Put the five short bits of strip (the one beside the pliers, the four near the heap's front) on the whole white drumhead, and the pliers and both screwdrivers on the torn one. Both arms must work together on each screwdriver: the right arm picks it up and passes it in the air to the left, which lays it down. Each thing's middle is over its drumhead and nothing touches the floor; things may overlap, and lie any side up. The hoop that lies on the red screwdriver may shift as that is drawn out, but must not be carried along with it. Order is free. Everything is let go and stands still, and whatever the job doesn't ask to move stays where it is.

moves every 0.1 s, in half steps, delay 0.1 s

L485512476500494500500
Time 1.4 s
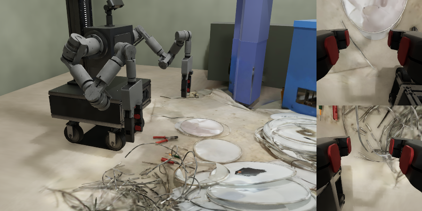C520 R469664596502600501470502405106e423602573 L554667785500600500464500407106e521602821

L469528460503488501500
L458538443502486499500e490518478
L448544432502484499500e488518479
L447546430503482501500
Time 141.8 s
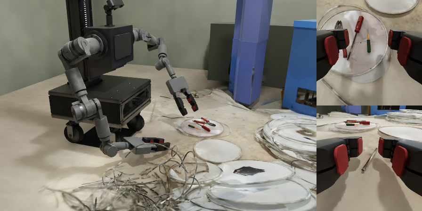C520 R511723682580524555556501417038e413630612 L562698766542579455424503435106e504579877

R500500500500500500508
R500500500500500500509
hold
hold
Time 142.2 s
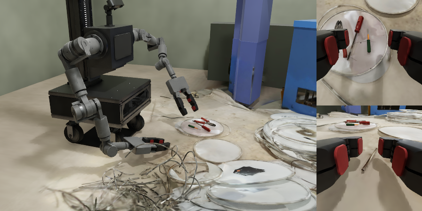C520 R511723682580524555556501417038e413630612 L562698766542579455424503435106e504579877

R500500500500500500508
R498500501500500500509
hold
hold
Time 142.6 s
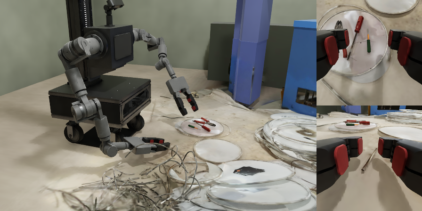C520 R511723682580524555556501417039e413630612 L562698766542579455424503435106e504579877

R500500500500500500507
R500500500500500500510
hold
hold
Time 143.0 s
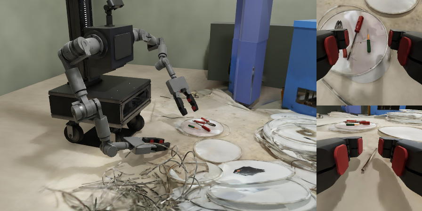C520 R511723682580524555556501417037e413630612 L562698766542579455424503435106e504579877

R500500500500500500508
R500500500500500500508
hold
hold
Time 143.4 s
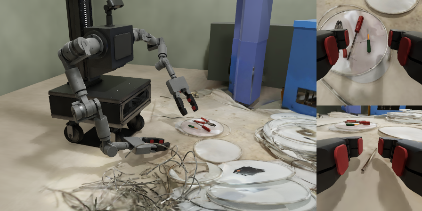C520 R511723682580524555556501417038e413630612 L562698766542579454424503435106e504579877

R500500500500500500508
R500502500500500500509
R498504501
R498504501
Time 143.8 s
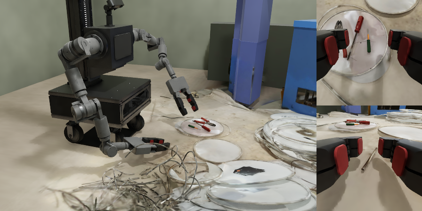C520 R511724681580524554556500417039e412630612 L562698766542579454424503435106e504579877

R498504501500500500508
R498504501500500500510
R498504501
R500506500
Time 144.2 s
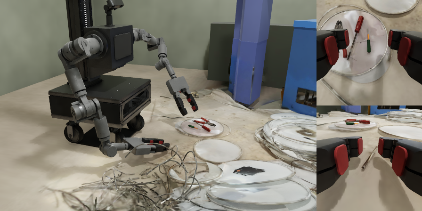C520 R511725681580524554556500417042e411631614 L562698766542579454424503435106e504579877

R498506501501500502508
R498504501501500502507e504498499
R500504500
R500504500
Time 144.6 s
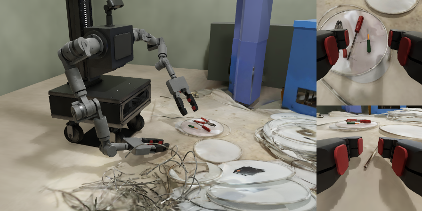C520 R511726681580524554556501417041e410631615 L562698766542579454424503435106e504579877

R498502501500500500508
R498502501500500500509
R500504500
R500504500e502498495
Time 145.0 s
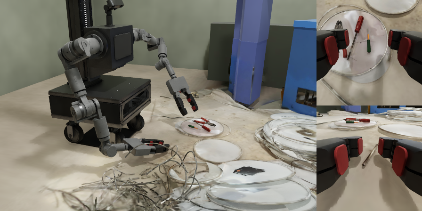C520 R510726681580525554556501417038e410632616 L562698766542579454424503435106e504579877

R498504501499500503508e508496487
R501502497499500503509e501496485
R497504503
R497508499
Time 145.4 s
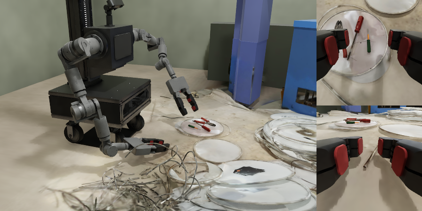C520 R510727681580525554556501417037e410632616 L562698766542579454424503435106e504579877

R498504501500500500507
R500502500500500500508e509498495
R500504500e510496492
R499504498
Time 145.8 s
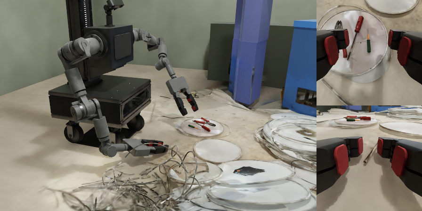C520 R509728682580526555556501417046e410632617 L562698766542579454424503435106e504579877

R501502497498500501507e498498488
Re499496485
R499502503
R498504501500500500505
